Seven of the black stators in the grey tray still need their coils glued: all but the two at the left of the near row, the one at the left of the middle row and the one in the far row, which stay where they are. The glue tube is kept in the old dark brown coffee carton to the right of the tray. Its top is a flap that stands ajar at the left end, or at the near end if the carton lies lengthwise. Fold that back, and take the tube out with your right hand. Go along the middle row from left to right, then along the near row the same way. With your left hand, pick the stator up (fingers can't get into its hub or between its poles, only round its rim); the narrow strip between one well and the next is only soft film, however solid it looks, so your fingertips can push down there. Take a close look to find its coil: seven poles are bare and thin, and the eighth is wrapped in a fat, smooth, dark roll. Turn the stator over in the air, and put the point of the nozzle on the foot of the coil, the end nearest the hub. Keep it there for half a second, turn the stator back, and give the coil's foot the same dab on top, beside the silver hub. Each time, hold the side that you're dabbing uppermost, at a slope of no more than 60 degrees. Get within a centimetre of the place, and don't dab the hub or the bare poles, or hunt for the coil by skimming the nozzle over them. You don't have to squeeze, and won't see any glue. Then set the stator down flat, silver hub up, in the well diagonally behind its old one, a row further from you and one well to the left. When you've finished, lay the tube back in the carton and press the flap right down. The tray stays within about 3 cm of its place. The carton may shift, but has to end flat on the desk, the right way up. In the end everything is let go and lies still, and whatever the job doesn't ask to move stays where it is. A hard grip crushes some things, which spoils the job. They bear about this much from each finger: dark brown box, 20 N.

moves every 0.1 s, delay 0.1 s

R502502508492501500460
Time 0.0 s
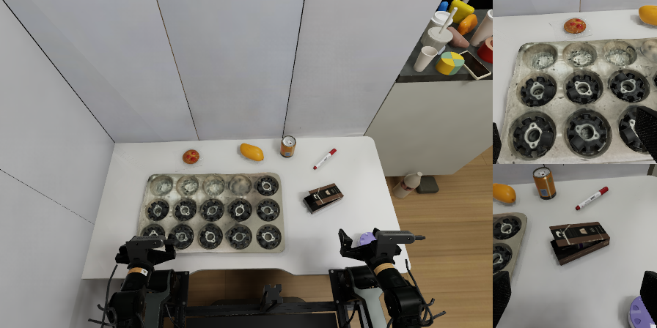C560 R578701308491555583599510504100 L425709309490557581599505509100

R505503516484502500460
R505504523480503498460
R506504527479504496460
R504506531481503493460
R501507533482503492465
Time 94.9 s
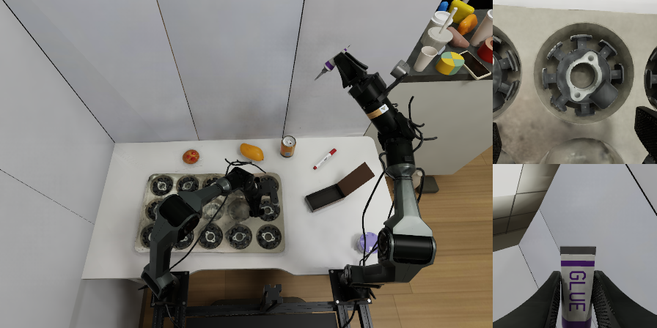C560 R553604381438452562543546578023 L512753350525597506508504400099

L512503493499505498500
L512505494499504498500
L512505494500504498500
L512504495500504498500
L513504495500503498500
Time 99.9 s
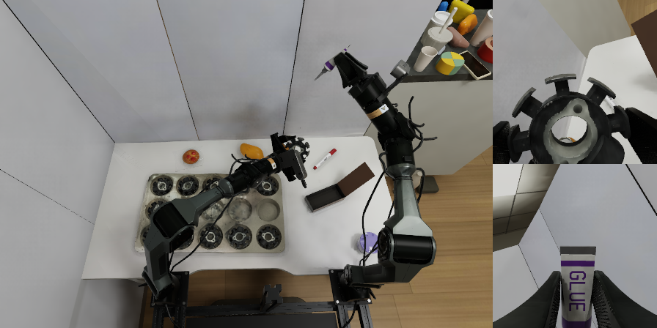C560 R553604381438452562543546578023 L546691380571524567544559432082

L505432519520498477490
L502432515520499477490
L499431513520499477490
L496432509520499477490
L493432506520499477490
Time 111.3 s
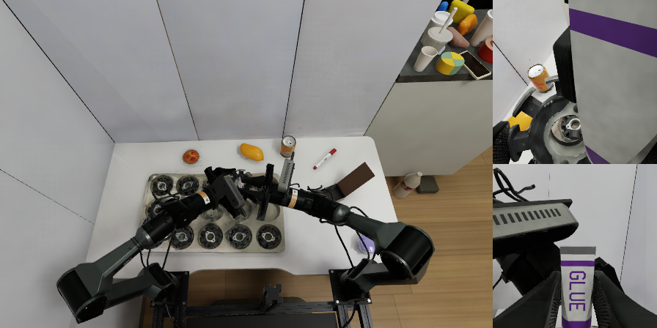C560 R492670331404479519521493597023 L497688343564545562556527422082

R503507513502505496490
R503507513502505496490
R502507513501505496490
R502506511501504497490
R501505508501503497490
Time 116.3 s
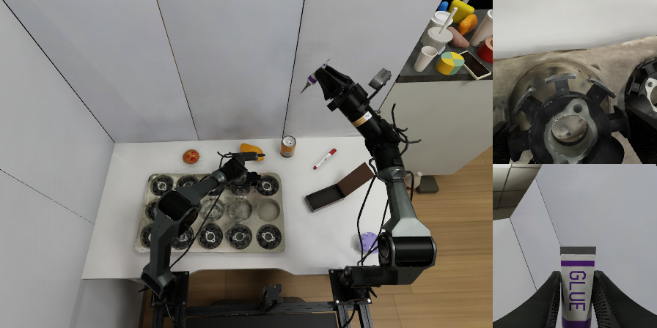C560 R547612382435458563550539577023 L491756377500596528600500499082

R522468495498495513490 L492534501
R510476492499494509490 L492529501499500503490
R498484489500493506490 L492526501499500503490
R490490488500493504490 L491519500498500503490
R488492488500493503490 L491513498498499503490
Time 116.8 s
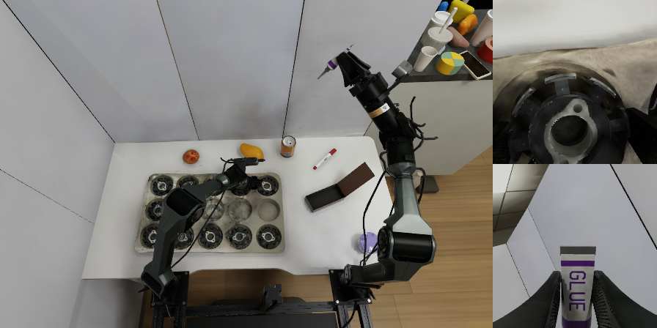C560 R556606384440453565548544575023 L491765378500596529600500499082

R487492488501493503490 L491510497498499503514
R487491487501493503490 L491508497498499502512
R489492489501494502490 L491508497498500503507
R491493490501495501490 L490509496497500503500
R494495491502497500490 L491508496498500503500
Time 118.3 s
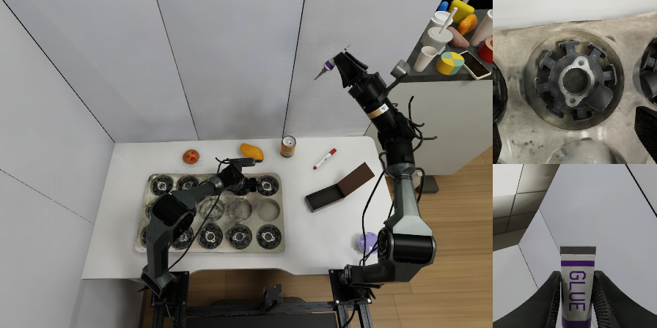C560 R553604381438452562543545578023 L486753367496597526600504500099

L492489462501499499500
L491490463
L490492463
L488494464
L487495464
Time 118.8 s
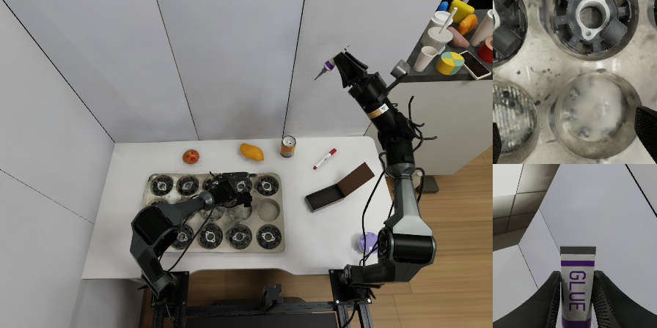C560 R553604381438452562543545578023 L480750350495596526600505501099

L485496465
L484498465501500499500
L483500466
L482501466
L481502467
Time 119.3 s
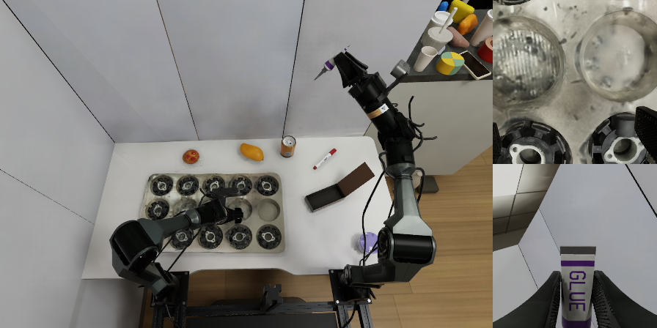C560 R553604381438452562543545578023 L471750335494596526600505501099

L481503469500501498500
L489502480
L491503484
L492504485
L490505484
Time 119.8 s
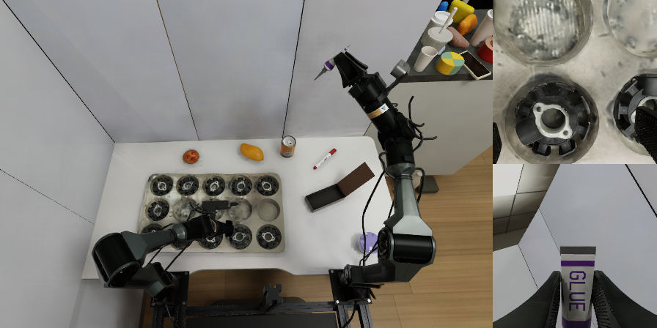C560 R553604381438452562543545578023 L464751326495596526600505500099

L492504487
L496506492
L499507496
L500508498
L500508498
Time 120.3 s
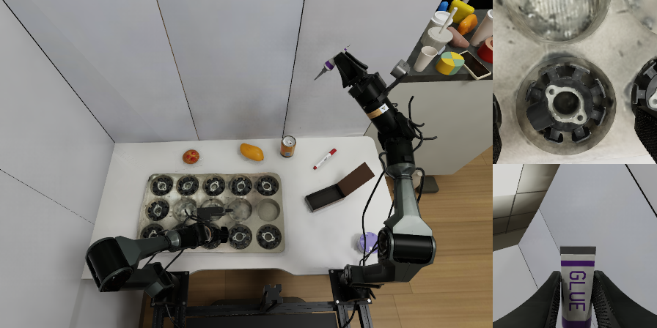C560 R553604381438452562543545578023 L461754322496596527600504500099

L500509498
L499509498
L499508499
L500505499
L500503499
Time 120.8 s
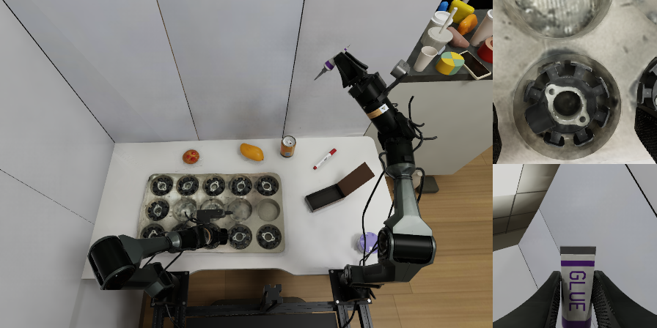C560 R553604381438452562543545578023 L461756322497596527600503499099

L500502499
L500502499
hold
hold
hold
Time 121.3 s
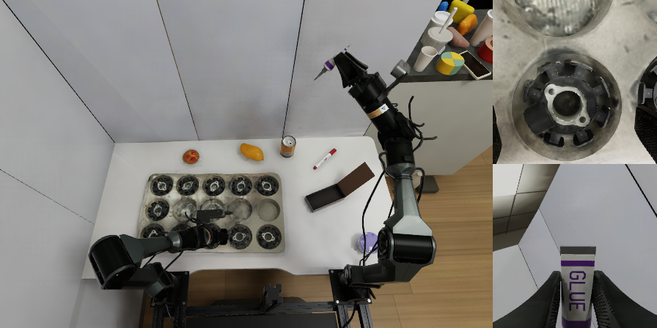C560 R553604381438452562543545578023 L461757322497596527600503500099

hold
hold
L500509503
L500518507
L501522508
L501520508
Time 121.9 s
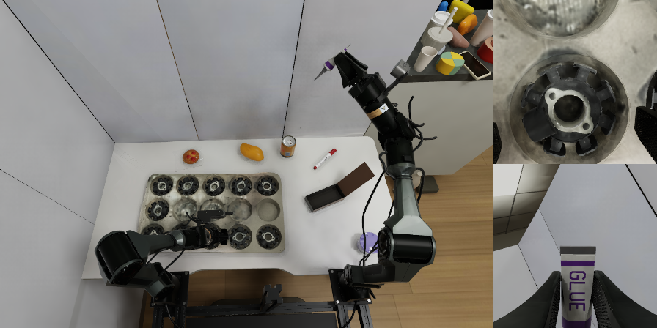C560 R553604381438452562543545578023 L460762323496596526600504500099

L501518506
L501517506
L501511504500500500470
L501505502500500500470
L502500502501501500483
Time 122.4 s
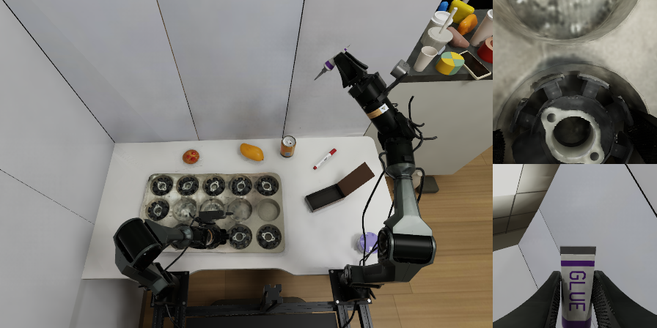C560 R553604381438452562543545578023 L460768325496596526600504500083

L502500502501500500487
L501500502501500500487
L501500501500500500487
L501489502
L501477503
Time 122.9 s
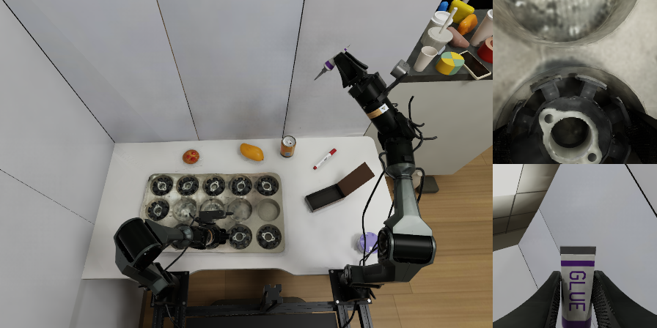C560 R553604381438452562543545578023 L461768324497596526600503500083

L505462506501502498490
L508452509502503496490
L514448512503507493490
L519447513503511490490
L523444513505514487490
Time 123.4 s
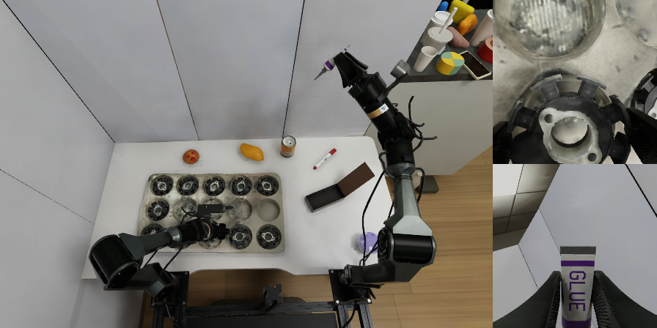C560 R553604381438452562543545578023 L463752327503596528600499494083

L526440513506517484490
L528438513509518484490
L529437513511518484490
L529438517514517485490
L529437521517516485490
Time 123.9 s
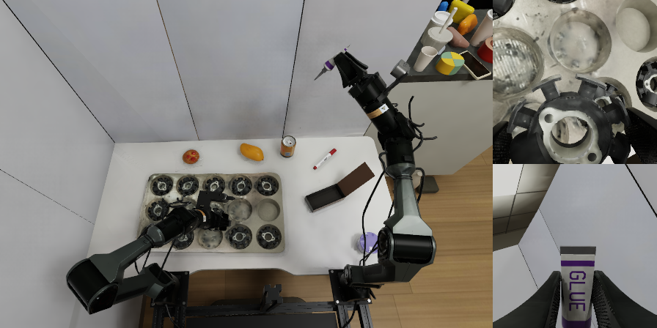C560 R553604381438452562543545578023 L473730332528590533594482471083

L530439528520514487490
L531440534522512488490
L529447537522508490490
L528454538521505491490
L526459537520504492490
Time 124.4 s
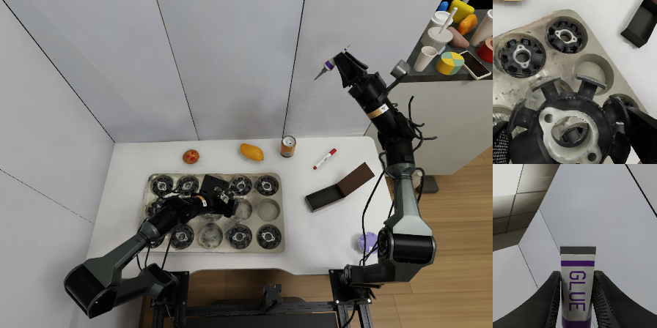C560 R553604381438452562543545578023 L483713344543577547586481453083

L526459536519503492490
L529454538522504493490
L532449541524504492490
L535442543527505492490
L537438544529505491490
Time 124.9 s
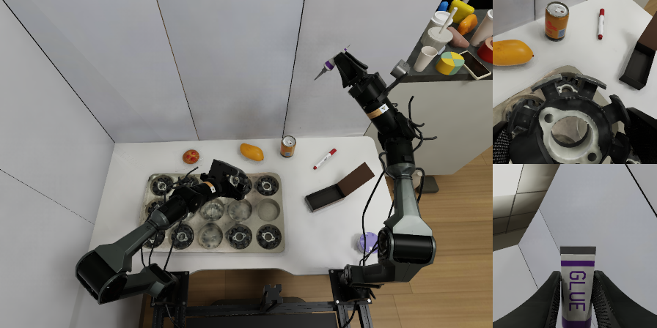C560 R553604381438452562543545578023 L493703359549563561583488446083

L537435542530505491490
L537433540531505491490
L536432536531504491490
L535431533532504491490
L533431529532503491490
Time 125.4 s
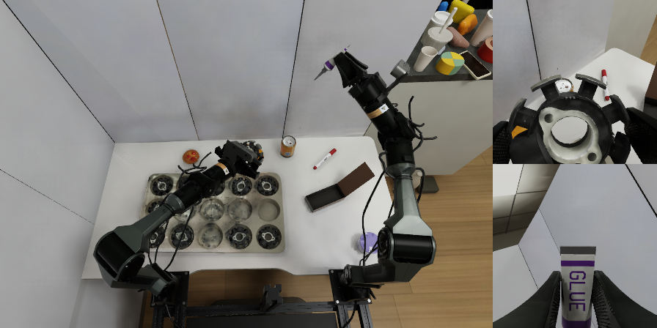C560 R553604381438452562543545578023 L506686375556536575580502439083

L532430525532503491490
L530429521531503490490
L529429518530502489490
L527430513531502489490
L526430508532502489490
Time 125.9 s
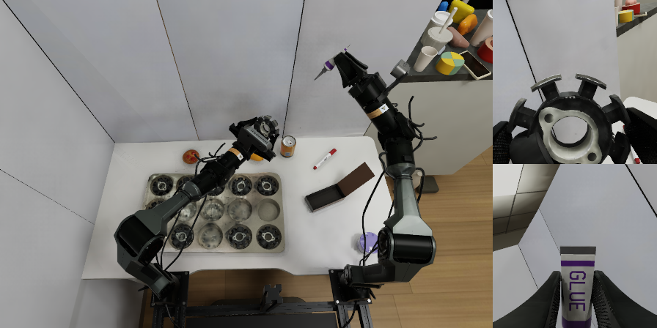C560 R553604381438452562543545578023 L518670387560506580578519440083

L523431504532501488490
L521432500531501488490
L518434496531500488490
L516436493531500488490
L514438489531499488490
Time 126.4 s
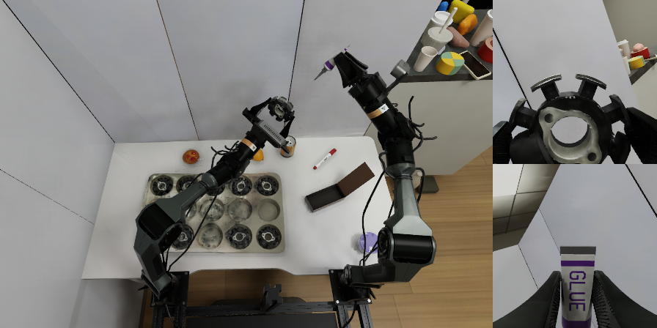C560 R553604381438452562543545578023 L529655391561473575579532448083

L512440485531499487490
L510444480530499487490
L507446477530499486490
L505450474530498486490
L503453472530498485490
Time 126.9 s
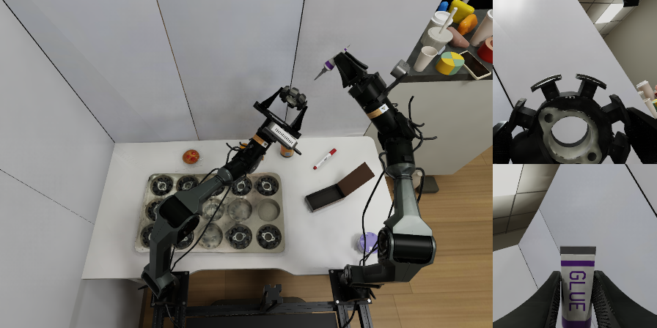C560 R553604381438452562543545578023 L536644389556444561583540461083

L499459473525498487490
L496464475520499489490
L494467477516499490490
L493469479513499490490
L493471480512499491490
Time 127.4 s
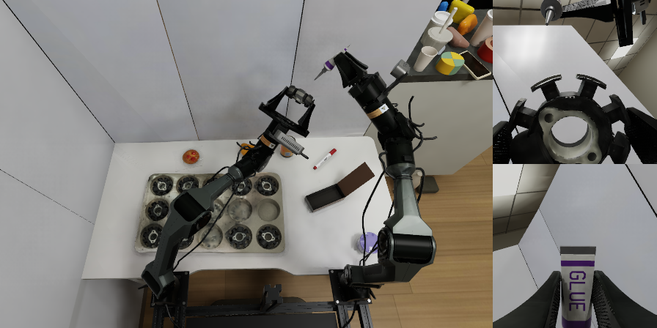C560 R553604381438452562543545578023 L538640384550427548587541472083

L493474482510499493490
L493475485507500494490
L493475486506500494490
L493475486505500494490
L492476487505500495490
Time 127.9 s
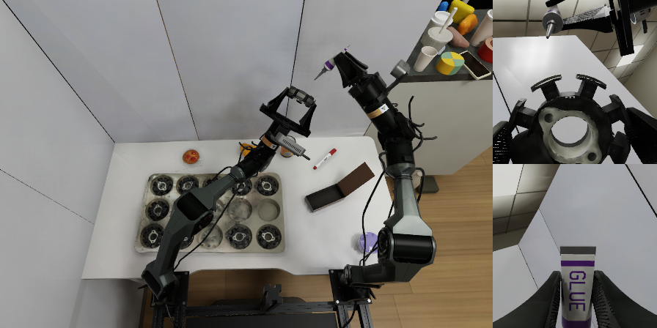C560 R553604381438452562543545578023 L538639383548425545588540474083

L492476487505500495490
L492479489504500495490
L493482491503500496490
L495488495502500497490
L497495499
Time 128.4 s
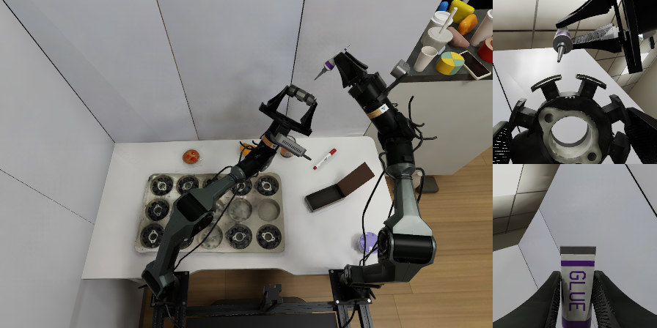C560 R553604381438452562543545578023 L537633379545421541589538475083

L499500502
L500503502
L501503502
L501502502
L501502501
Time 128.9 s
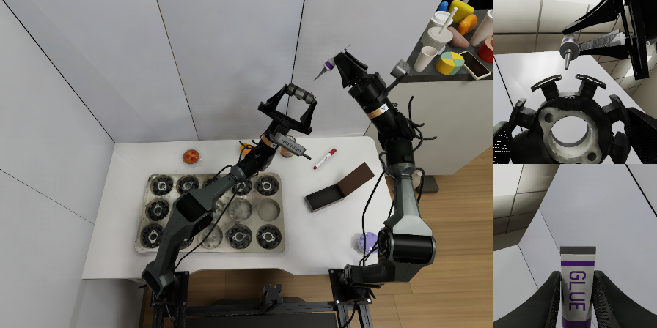C560 R553604381438452562543545578023 L536632379544420541590537475083

L501502501
L501502501
L501502501
L501502501
L501502501
L501502501
L501502501
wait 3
R496504506
R492508513
R489512518
R489515522
R489514522
R490513519
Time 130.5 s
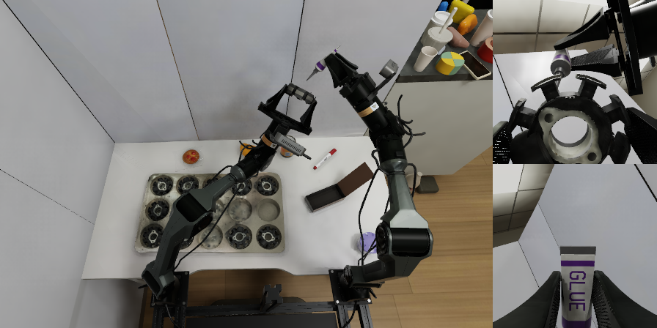C560 R548609386437452561542545579023 L536632379544420541589537475083

R494509514
R495508507
R495508503
R496509502
R498506502
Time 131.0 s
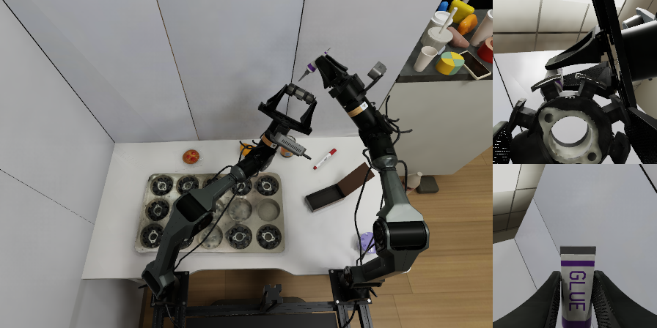C560 R545613389437452561542545579023 L536633379545420541589537475083

R498504499
R498503496
R499502497
R499502496
R498502495
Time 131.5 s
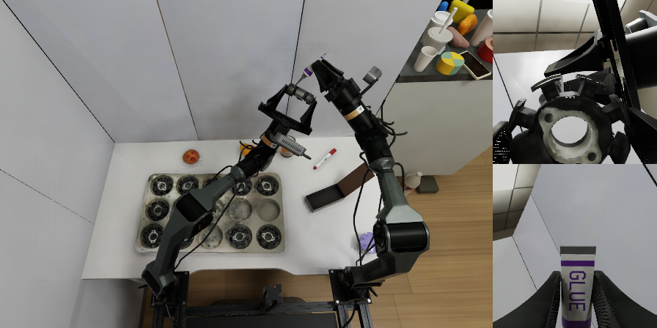C560 R544615388438452562542546578023 L536633379545420541589537475083

R498501496
R499499497
R498499498
R498499498
R498499498
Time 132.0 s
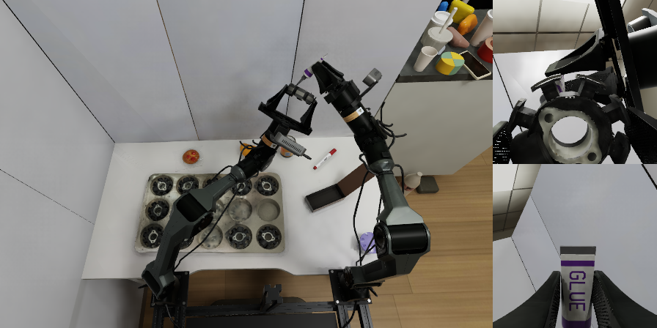C560 R544615387438452562543545578023 L537633379545420541589537475083

R498499498
R498499498
R498500498
R499500499
hold
hold
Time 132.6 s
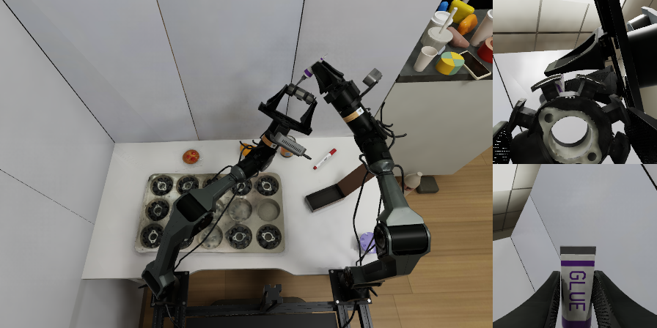C560 R544615387439452563544545578023 L537633379545420541589537475083

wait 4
R505490501505502499490 L498499502496500503490
R511481502510505497490 L497499505492499505490
R510479501513508494490 L494500507487499509490
R508483501514510491490 L489498507484499510490
R505492499513510490490 L486501504482499511490
R502498496511510489490 L483504502481499511490
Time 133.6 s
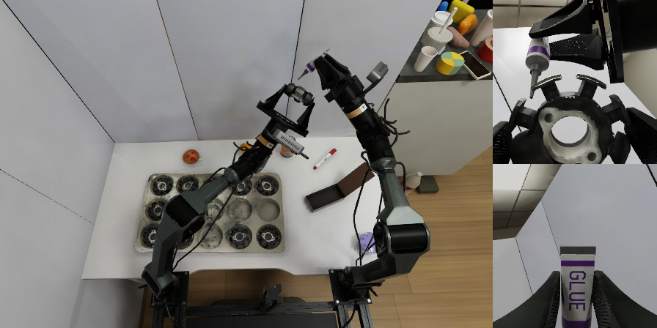C560 R544609385438447558550530581023 L535635382553436555584544469083

R498504492509509489490 L481509500481499511490
R494507487508508489490 L481513497481499511490
R490510481508506489490 L479518494481500510490
R486513478507504489490 L478521491481500510490
R483516476506503489490 L477522487481500509490
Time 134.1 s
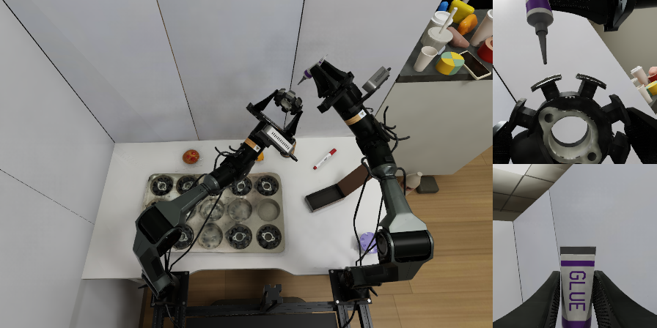C560 R540612378435449557558514580023 L528643380562465570577548457083

R482518476505502490490 L477522485482500509490
R481520476504501490490 L477522484484501508490
R480520477504500491490 L478521482486501508490
R479521479504499491490 L479521482487501506490
R479522480503498492490 L480521482488501506490
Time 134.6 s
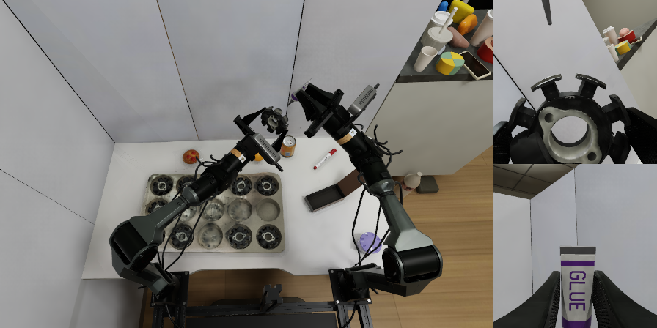C560 R530619366428455552557504582023 L520655373565492575570545444083

R479523481503498492490 L480521481488500505490
R478523481503497492490 L480521481488500505490
R478523482503497493490 L481520481489501505490
R477523483502496493490 L482519480490501505490
R477524485502496493490 L482519480491501505490
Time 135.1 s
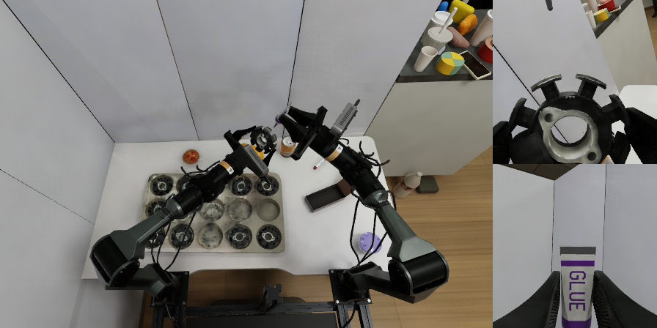C560 R520629356420461545550497586023 L512666365566513574565539435083

R477525486501496493490 L482519480491501505490
R477526487501495493490 L483519481492501505490
R477526487501495493490 L483518481492501504490
R476527488501495493490 L484518482492500503490
R475529490500495493490 L484517482492501503490
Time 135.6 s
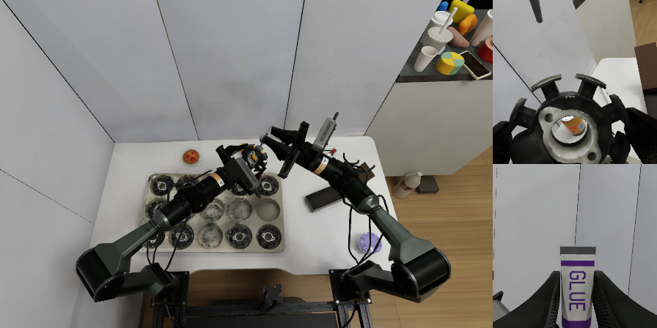C560 R510639348413467537541493591023 L506676356566529570560536429083

R474531493499495493490 L485516483492501503490
R474533494499495493490 L486516483493501503490
R474533495499495493490 L486516483493501504490
R474533495499494493490 L486516483494500504490
R474532495499494493490 L487515484493500503490
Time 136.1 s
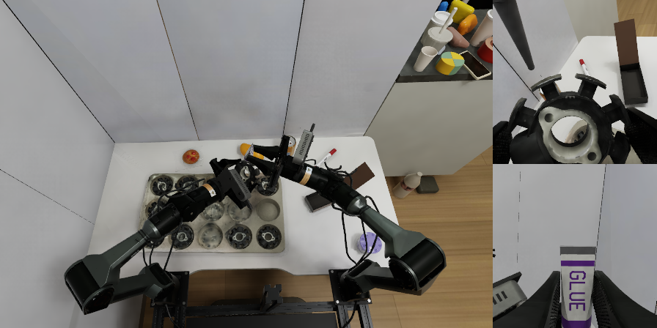C560 R499650342407475528531492595023 L500684347565541564557529423083

R475531495500495493490 L488514485494500503490
R482524498500497494490 L493509490497501502490
R489520502501499496490 L496503495
R492519505 L499498499
R493520506 L500496501
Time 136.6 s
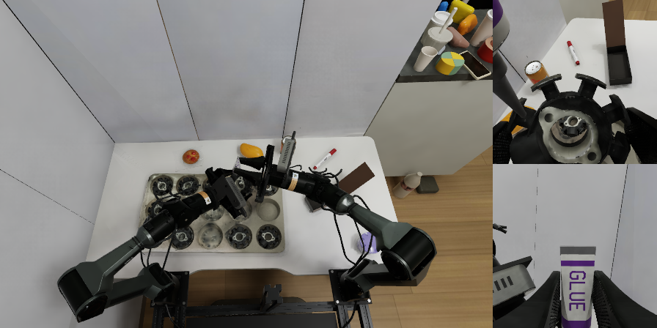C560 R491659339404481521523490597023 L497689343564547561555527421083

R493519507 L500496502
R496513508 L500496502
R497511508 L500496502
R498510508 L500496502
R498511507 L500497502
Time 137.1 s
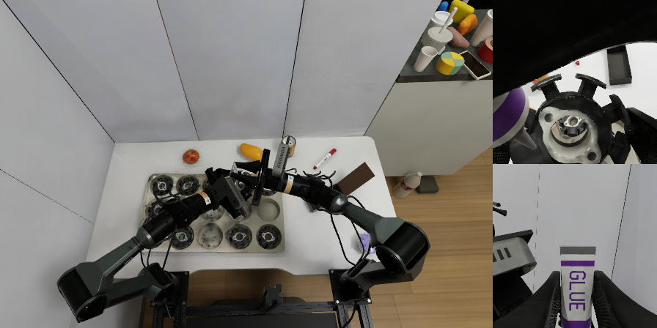C560 R489664339404481521523490597023 L497689343564547561555527421083

R498510507 L500497501
R501509509 L500497501
R503509511 L500498501
R505509512
R504507511
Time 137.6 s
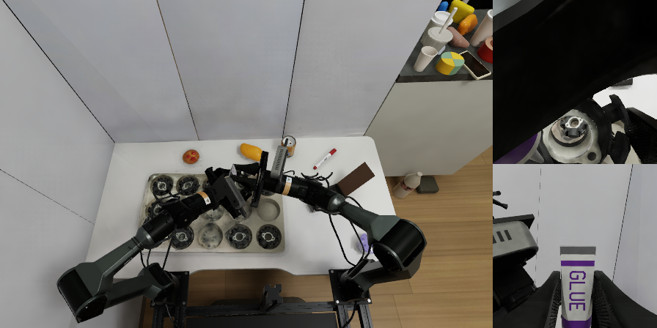C560 R489666339404481520522490597023 L497688343564546561556527421083

R503506510
R502505509
R502504509
R503504509
R503505509
R502503507
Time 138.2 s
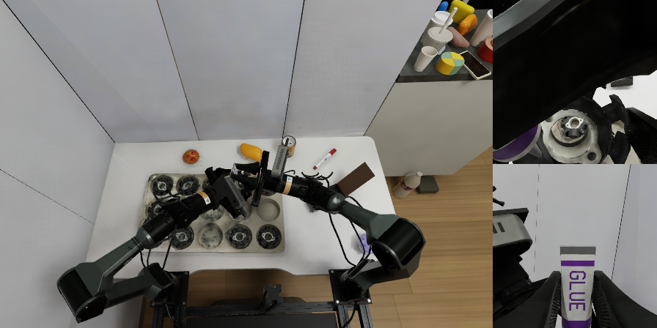C560 R489667340404481521523490597023 L497688343564546561556527422083

R501503506
R501503506
R501503506
R501503506
R501503505
R501502505
R501502505
R501502504
R501502504
R501502503
R501501502
R501501502
R501501502
R501501502
R506487498
R511474494
R519465492499501500490 L495507504497497501490
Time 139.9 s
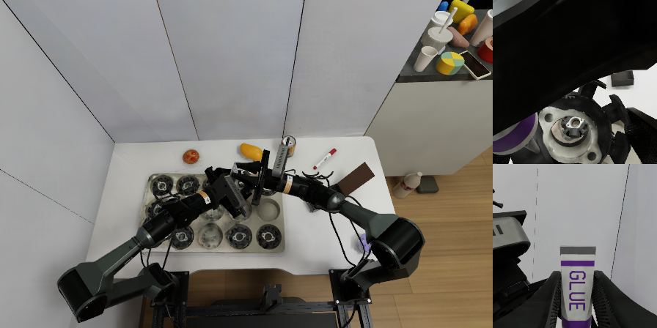C560 R491665341405481523525490596023 L497689343564546562556527422083

R523462488 L490514509495495502490
R524461484499497502490 L487520512493493503490
R521461489497497504490 L482528515491491504490
R518460495495497506490 L480536516488489505490
R511468494495496506490 L484533512489492505490
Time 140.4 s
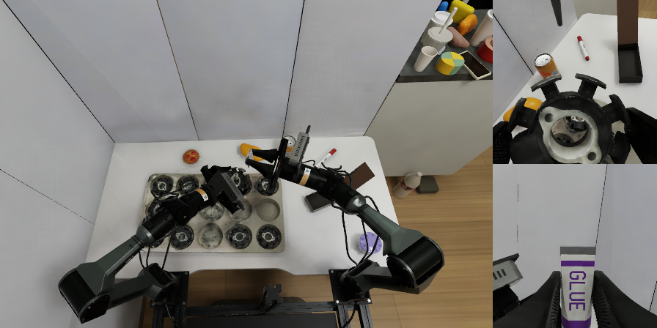C560 R502652346407482532533492594023 L492692348558550564563522426083

R509470498495497507490 L482536511488491506490
R509470502494498508490 L478539512488490506490
R511468506494498509490 L473542513486488506490
R512468508493498510490 L470544512485487507490
R513469509493498510490 L469544510485487506490
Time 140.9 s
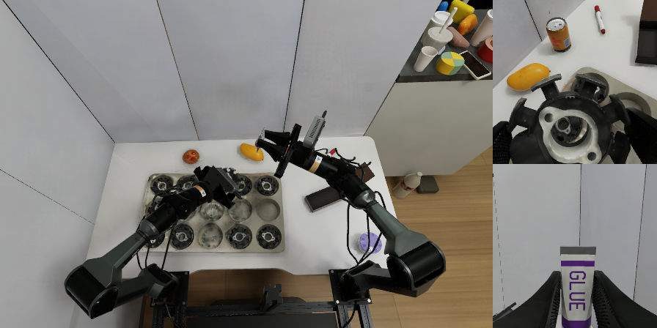C560 R510643355411476540541502591023 L483703354546562564573515433083

R513470509493498510490 L468544509485486506490
R514470508493498510490 L467544506485486506490
R514470507494497511490 L466543505484486505490
R515469507494497511490 L465543502485486506490
R515469506494497511490 L465542500484486505490
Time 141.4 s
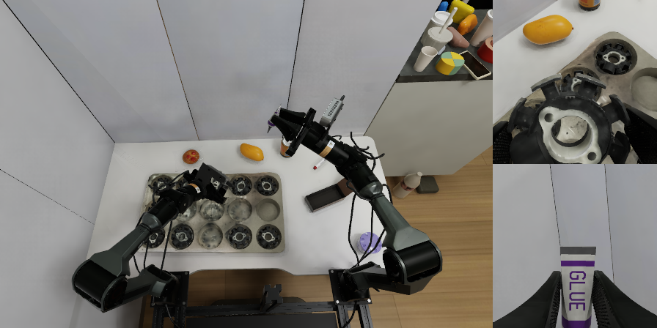C560 R520633366418471549547514587023 L470716359530573561584509447083

R516468504494497511490 L464542498484485504490
R516469504495497511490 L463541496484485505490
R518469504495497512490 L463540493484485505490
R519468504495496512490 L464539491484485505490
R511474499496495510490 L473532491487489504490
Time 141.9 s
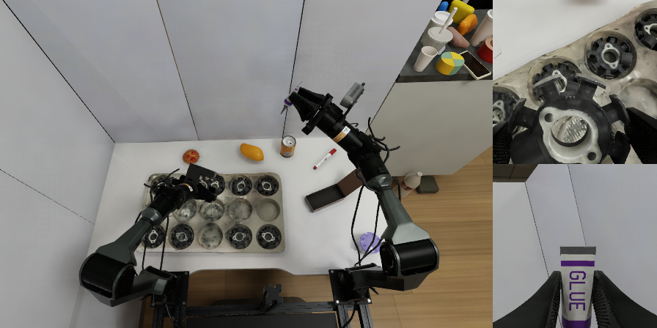C560 R532623375426464557550526582023 L456728360516583553594504465083

R511473497497495510490 L473530489488489504490
R514472498497496510490 L471531487487489504490
R511475496497495509490 L474529487488490503490
R513473496497495510490 L472530485487489503490
R516472496497495511490 L470531483486488503490
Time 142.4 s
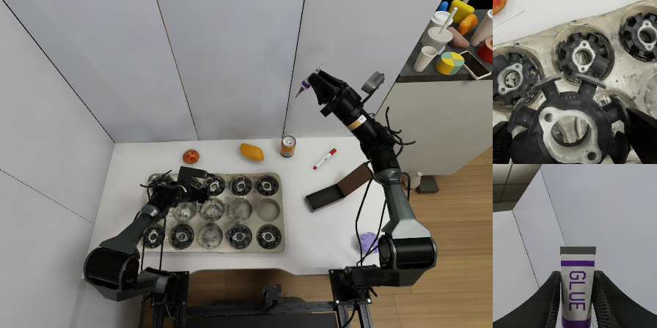C560 R542615380433459561550535579023 L447736358508589546598502479083

R511475495498495509490 L474528483487490503490
R513474494498495510490 L474530481486489504490
R515472494498495511490 L473533480486488504490
R511475493499494509490 L477530481487490503490
R500483490499493506490 L480536481488492503490
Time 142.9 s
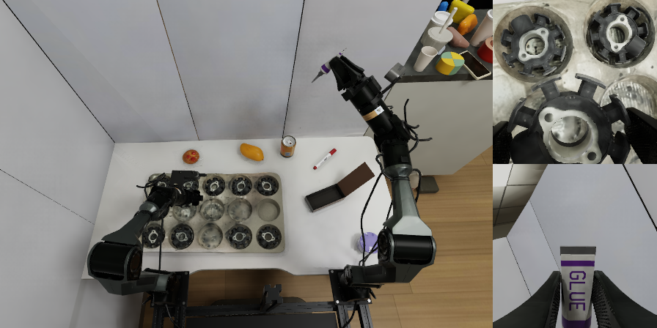C560 R555606383441453566549544575023 L437744355500593536600502494083

R491490488500492504490 L483542482490494502490
R486493488500492502490 L487547484492496502490
R485493488501492502490 L492548488494498502490
R485493487501492502490 L495543490495499501490
R485493487501492501490 L497537491496499501490
